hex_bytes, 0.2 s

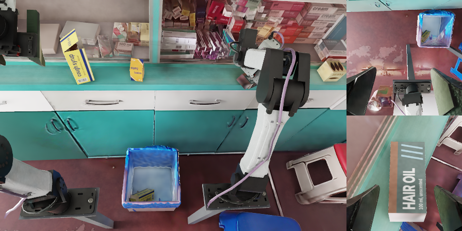R 416 646 635, 75 51 41, 49 -1 -87, 87. L -324 392 373, -1 88 48, 100 -1 3, 87. Camera 1611, 8 85 52, 100 -9 0

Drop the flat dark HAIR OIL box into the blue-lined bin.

812819842800800800006800800800800800800000
